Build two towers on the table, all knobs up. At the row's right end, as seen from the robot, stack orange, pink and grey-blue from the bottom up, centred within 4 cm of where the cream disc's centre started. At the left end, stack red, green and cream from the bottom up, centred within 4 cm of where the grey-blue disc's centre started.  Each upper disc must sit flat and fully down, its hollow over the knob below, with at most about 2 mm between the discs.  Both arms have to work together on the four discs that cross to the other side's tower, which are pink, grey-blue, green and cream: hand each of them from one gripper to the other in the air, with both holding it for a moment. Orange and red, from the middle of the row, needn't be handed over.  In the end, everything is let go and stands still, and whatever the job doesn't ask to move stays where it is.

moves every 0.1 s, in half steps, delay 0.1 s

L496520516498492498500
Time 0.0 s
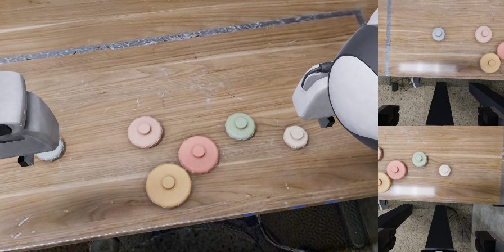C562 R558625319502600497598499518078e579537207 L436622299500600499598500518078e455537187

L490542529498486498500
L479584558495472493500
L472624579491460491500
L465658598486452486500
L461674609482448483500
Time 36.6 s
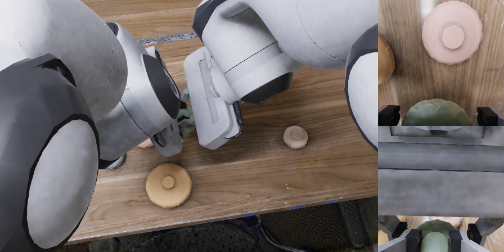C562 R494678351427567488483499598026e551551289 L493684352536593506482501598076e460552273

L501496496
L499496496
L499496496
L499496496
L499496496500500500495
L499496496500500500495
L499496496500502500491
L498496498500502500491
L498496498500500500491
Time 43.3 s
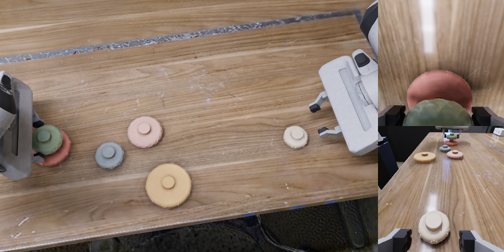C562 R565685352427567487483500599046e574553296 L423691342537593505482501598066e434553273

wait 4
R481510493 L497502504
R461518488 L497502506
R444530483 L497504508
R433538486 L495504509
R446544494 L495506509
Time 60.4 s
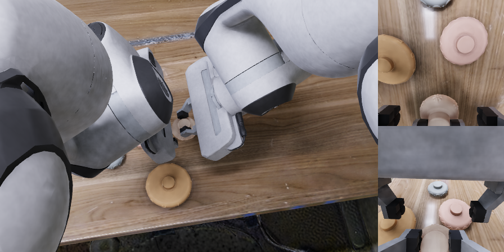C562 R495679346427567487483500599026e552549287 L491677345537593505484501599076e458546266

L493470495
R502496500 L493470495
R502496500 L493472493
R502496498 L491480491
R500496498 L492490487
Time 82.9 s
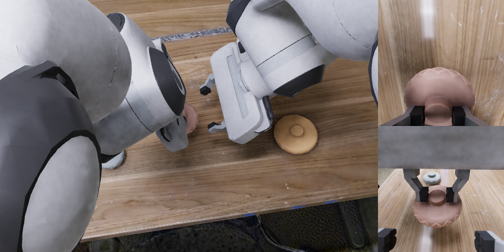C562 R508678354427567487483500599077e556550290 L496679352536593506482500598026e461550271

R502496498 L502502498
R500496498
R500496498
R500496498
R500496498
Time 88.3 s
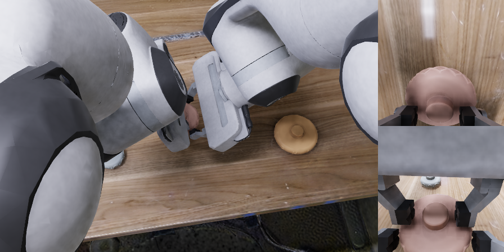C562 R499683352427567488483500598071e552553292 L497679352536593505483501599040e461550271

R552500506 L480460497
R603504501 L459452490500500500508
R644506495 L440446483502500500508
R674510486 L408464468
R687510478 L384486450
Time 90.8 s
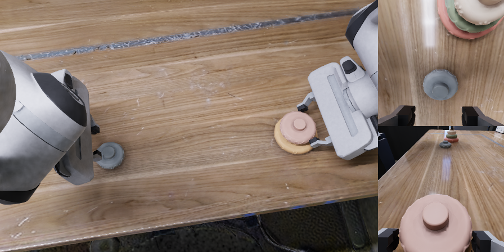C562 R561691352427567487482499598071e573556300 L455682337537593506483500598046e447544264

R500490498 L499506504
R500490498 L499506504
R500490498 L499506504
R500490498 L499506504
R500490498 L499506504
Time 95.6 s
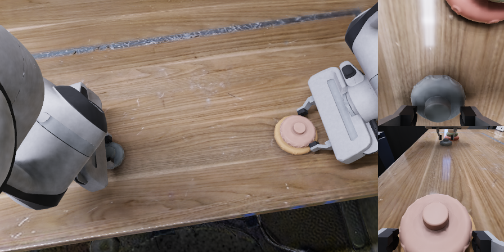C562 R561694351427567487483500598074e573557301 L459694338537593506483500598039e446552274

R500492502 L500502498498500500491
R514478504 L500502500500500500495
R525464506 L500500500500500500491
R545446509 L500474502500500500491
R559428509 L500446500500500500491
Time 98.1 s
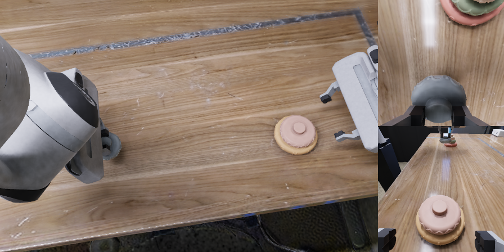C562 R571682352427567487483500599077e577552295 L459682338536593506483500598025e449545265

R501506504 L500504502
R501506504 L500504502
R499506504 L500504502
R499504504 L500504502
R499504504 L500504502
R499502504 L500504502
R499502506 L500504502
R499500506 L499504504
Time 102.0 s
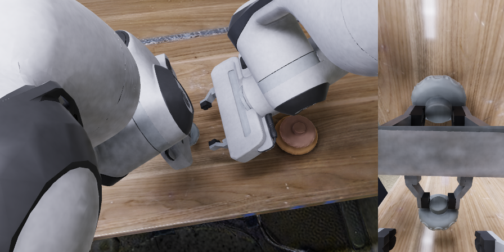C562 R508677344427567488483500599077e556546285 L498679343536593506483500598025e462547267

R499504504
R497504504
R497504504
R497504504
R497504504
R499506504
R484514502
R470524497
R456530495
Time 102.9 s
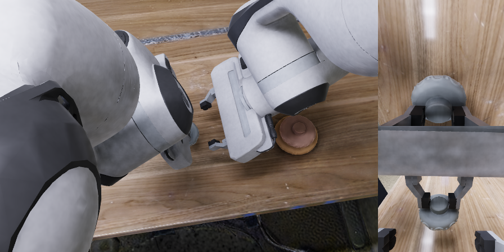C562 R507677344427567488483500599077e556546285 L498679343536593506483500598025e462547267

R450534496
R454532499
R459528502
R473520504
R483514506
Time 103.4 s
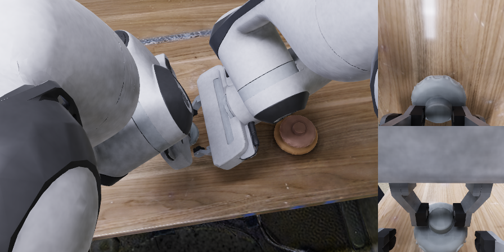C562 R500681342427567487484501599077e554548287 L498679343536593506483500598025e462547267

R491510507
R495508507
R495508507
R495508507
R495508505
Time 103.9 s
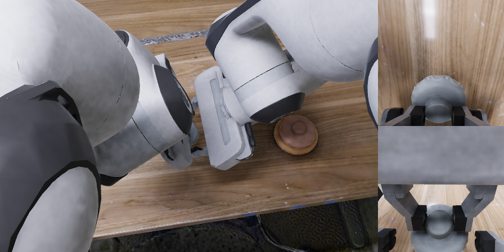C562 R499682342427567487484501599077e553549288 L498679343536593506483500598025e462547267

R495506503
R500504502
R502502502
hold
hold
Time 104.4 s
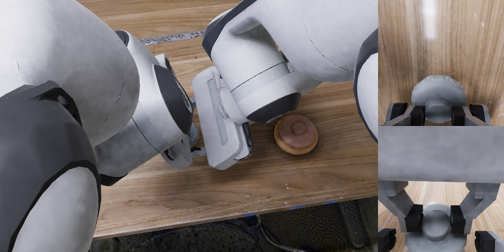C562 R498683343427567487483500598077e552550288 L498679343536593506483500598025e462547267

hold
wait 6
R498498498500500500495
R498498498500500500495
R498498498500500500491
R500498498500500500491
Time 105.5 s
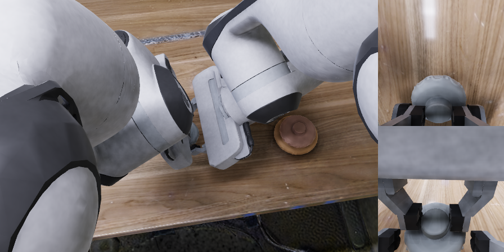C562 R499683343427567488483500599069e552550288 L498679343536593506483500598025e462547267

R500498498500500500495
R500498498500500500491
R500498498500500500495
R500498498500500500491
R500498498500500500495
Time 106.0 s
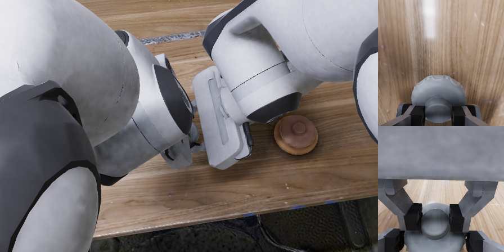C562 R498683343427567488483500599059e552550288 L498679343536593506483500598025e462547267

R500498498500500500495 L500500498500500500514
R500498498500500500495 L500500498500500500509
R500498498500500500506 L500500498500500500506
hold
R526498504 L492480499500500500505
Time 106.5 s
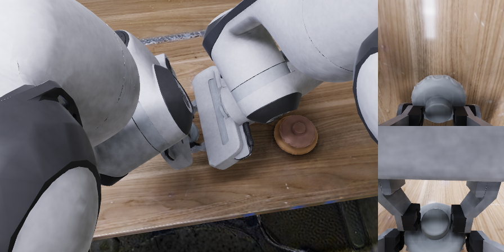C562 R498683343427567488483500599059e552550288 L498679343536593506483500598029e462547267

R551498508 L482460497
R601498511 L462444496500500500540
R644496510 L442430495500498500540
R679492507 L408430494500498500531
R694486501 L382436488500498500509
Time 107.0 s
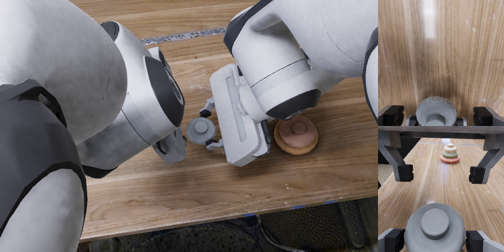C562 R511684346427568489484499599059e555549289 L494675345537593506483500599073e460545265

R695484497 L353444482
R689482494 L335448479
R665484493 L327448478
R645486494 L329448478
R611498499496494499500 L349450479
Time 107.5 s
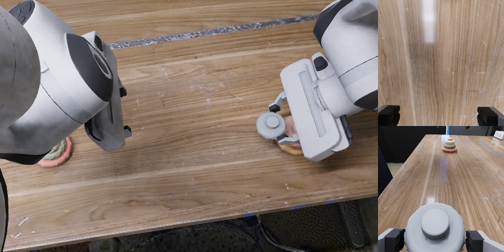C562 R546682348427567490485498599059e567548290 L466668347537593506482501598077e452541259

R586508507496494499500 L371454481
R552520518496494499500 L409460484
R528532527496492499500 L437466488
R517534521494492499500 L469472491
R512532514494492499500 L489476492
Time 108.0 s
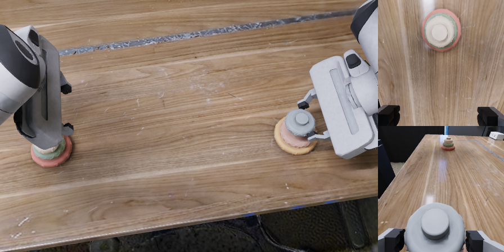C562 R557682350426567492486498599059e572548291 L443664345536593506482501598077e446540256

R511528508494492499500 L501480492
R512520504496492499500 L503480490
R512514504496492499500 L501482490
R512512502496494497500 L501486492
R510512501496494499500 L501492490
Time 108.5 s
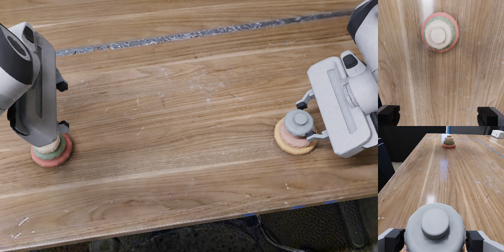C562 R558684351426567490485498599059e572551294 L443661346537593506483500598077e445539255

R508510501 L501500490
R506506501 L501504490
L501504494
hold
R496496499
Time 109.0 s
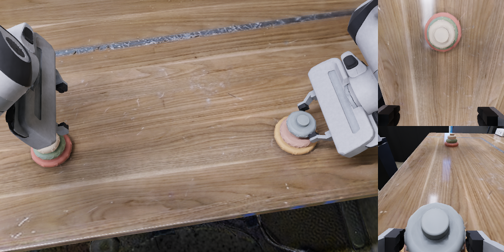C562 R559686351427567487482500598059e573552296 L443661344537593506483501599077e446538253

R496496499 L497500504
R498496500 L497500504
R500496500 L499500504
R500496500
R500496500
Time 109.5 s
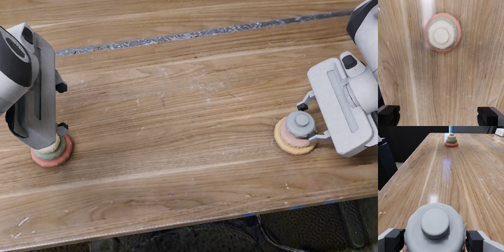C562 R559686351427567487482500598059e573553296 L443661344537593506483500599077e446538253

R500496498
R500496498
R502498500
R504500501
R504506501
R504510499
R504514499
R505518497
R505518497
R505518497
R504518499
R502516498
R502514500
R502510502
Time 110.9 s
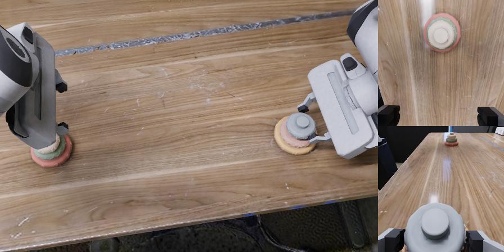C562 R559687350427567486483501598059e573553297 L443661344537593506483500599077e446538253

R501506504
R499504504
R499502504
hold
hold
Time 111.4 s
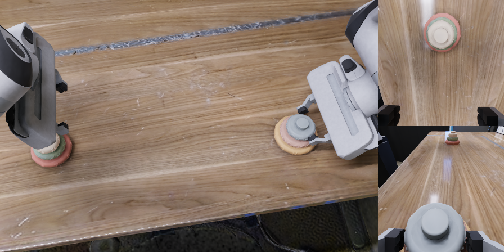C562 R560688350427567486482501598059e573554297 L443661344537593506483500599077e446538253

hold
R500498502502502500519
R500496500502502500519
R498496498500502500514
R499496496
R510482498
R524470500
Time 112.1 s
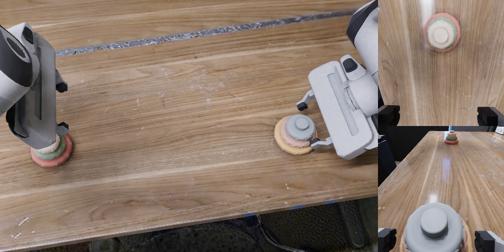C562 R560689351427567487483500598077e573554297 L443661344537593506483500599077e446538253

R542452504
R556434504
R553430500
R543432494
R524448489494496499500
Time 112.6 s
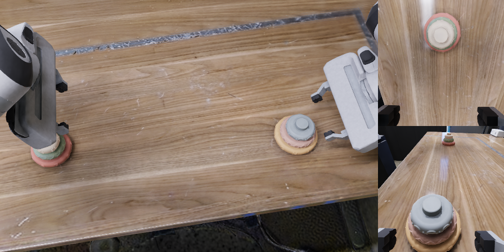C562 R568684354427567490484497599077e575552296 L443661344537593506483500599077e446538253

R508462485494496499500
R498474484492496499500
R497480481492496499500
R497480481492496499500
R497480481492496499500
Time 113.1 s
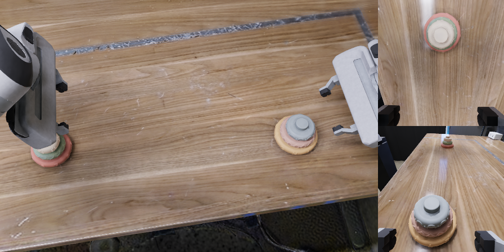C562 R570681354426567491484497599077e577551294 L443661344537593506483500599077e446538253

R496482485494498499500
R498484488
R498490490
R498496490
R497500491
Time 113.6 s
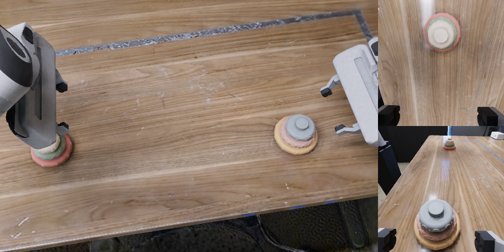C562 R570678353427567488483500599077e577549292 L443661344537593506483500599077e446538253

R499502496
hold
R502504502
R501502504
R501502504
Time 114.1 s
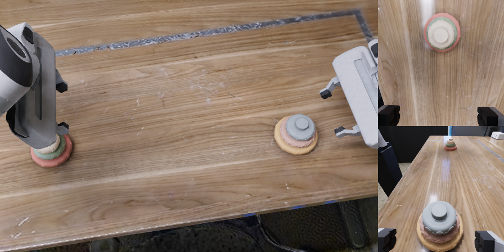C562 R570678352427567487483500599077e576549292 L443661344537593506483500599077e446538253

R501502504
R501502504
R501502504
R501502504
R501502504
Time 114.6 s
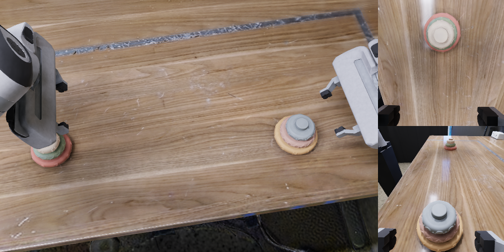C562 R570678352427567487483500599077e576549292 L443661344537593506483500599077e446538253

hold
hold
hold
hold
hold
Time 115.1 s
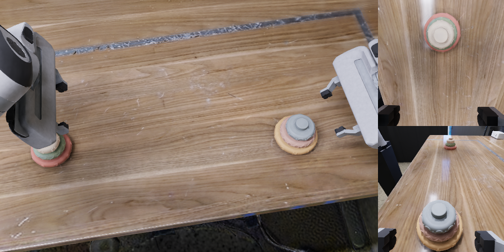C562 R570678352427567488483500599077e576549292 L443661344537593506483500599077e446538253

done
